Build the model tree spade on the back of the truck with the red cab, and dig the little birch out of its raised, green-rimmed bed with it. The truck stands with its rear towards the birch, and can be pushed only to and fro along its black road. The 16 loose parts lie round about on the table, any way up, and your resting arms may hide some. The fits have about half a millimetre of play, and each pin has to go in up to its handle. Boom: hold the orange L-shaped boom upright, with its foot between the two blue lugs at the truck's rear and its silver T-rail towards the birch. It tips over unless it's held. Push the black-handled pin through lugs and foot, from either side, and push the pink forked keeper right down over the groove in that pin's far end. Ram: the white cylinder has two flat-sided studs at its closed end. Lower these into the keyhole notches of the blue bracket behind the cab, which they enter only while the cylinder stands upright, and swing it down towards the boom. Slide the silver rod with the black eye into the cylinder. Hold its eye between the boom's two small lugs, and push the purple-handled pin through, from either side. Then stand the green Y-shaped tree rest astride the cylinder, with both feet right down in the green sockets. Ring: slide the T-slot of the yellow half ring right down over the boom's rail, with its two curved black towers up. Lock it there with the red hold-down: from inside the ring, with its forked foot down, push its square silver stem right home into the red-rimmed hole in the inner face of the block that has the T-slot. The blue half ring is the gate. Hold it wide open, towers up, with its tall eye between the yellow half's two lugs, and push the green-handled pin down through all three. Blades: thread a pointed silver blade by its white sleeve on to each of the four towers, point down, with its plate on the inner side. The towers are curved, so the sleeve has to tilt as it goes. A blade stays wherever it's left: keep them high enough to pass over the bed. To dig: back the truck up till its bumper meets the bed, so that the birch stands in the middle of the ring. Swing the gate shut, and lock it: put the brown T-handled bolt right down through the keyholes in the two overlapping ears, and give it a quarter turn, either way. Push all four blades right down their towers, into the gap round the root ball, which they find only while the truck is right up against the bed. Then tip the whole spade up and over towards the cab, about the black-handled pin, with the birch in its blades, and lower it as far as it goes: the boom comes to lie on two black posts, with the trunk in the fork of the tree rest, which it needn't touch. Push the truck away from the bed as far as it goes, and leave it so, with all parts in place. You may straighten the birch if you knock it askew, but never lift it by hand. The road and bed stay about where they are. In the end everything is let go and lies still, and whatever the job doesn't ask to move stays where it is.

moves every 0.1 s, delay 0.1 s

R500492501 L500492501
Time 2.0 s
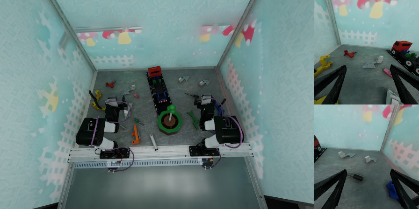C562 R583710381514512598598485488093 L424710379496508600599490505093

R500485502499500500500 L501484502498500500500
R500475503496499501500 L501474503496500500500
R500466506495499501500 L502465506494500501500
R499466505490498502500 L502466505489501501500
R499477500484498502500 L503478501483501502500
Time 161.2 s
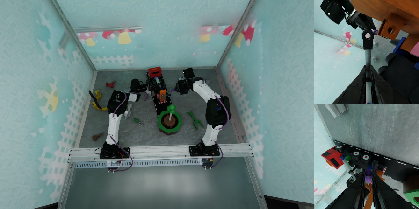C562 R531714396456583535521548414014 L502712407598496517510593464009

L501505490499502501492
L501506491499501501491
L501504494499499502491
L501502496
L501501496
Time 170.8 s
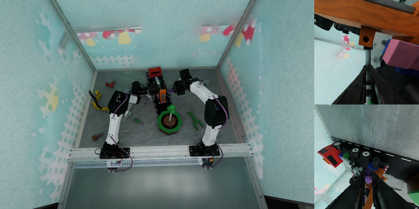C562 R526714395456582536520548414014 L503717403599498516506596474009

R502499500 L499499501497498501492
R502499500 L499499501497498501492
R501499500 L498497502499498500492
R499498499 L498494503501498500492
R498497499500499500490 L498491503502498500492
R497496498 L499489504504498500492
R495495498501499501490 L499488504505498500492
R494495498 L499486504506498500492
R492494497501498502490 L499486504506498500492
R491493497501498503490 L499486504505498500492
R491493497501498503490 L499486504505498500492
R491493497501498503490 L500486504505499500492
R491493497501498502490 L500486503505499500492
R491493497501497502490 L500486503505499499492
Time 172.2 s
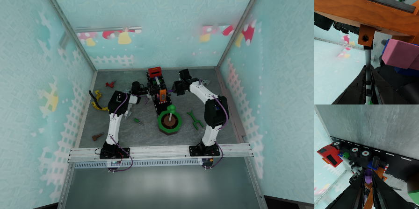C562 R526714395456582535520547414014 L503717403599498516506597475009

R491493498501497502490 L500486503505499499492
R492493498501497503490 L500486504505498499492
R492493498501498503490 L500486503505498499492
R491493498501498503490 L500486504505498499492
R491493498501498503490 L499486504505498499492
R491493498501497503490 L499486504505498499492
R492493498501497503490 L499486504505498499492
R492493498501497503490 L500486504505498499492
R491493498501497503490 L499486504505498499492
R491493498501497503490 L500486503505499499492
R491493498501498503490 L500486503505499500492
R492493498501498503490 L500486503505499500492
R492493498501497503490 L500486503505498499492
R491493498501497503490 L500486503505498499492
R491493498501497503490 L500486503505499499492
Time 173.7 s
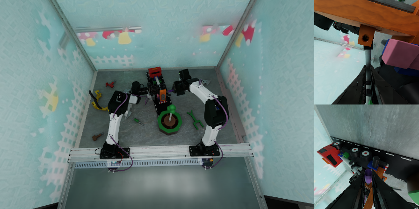C562 R525714395456583536520547414014 L503717403599498516506597475009

R492493498501497503490 L499486504505498499492
R491493498501497503490 L499486504505498499492
R491493498501497503490 L500486503505499499492
R492493498501498503490 L500486503505499499492
R491493498501497503490 L500486503505499499492
R492493498501497503490 L500486503505499499492
R492494496500497502490 L499484505506498499492
R492495494499497502490 L499482505506498499492
R493496492498497502490 L498481507507498499492
R493497490498497502490 L497479508507497498492
R493497490498496502490 L497477509508497498492
R493497490498496502490 L496476510508497498492
R493496491498496502490 L495474511509496498492
R494496492498497502490 L495473510509497498492
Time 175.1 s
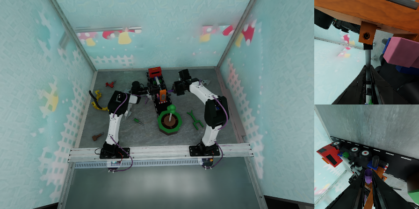C562 R525714394456583535520547414014 L503717404599499517506597475009

R496497491497497501490 L496476508508497498492
R497497492497497501490 L496476508508497498492
R497497492497497501490 L496476508508497498492
R496497491497497501490 L496476508508497498492
R496497491497497501490 L496476508508497498492
R496497491497497501490 L496476508508497498492
R496497492497497501490 L496476508509497498492
R497497491497497501490 L496476508508497498492
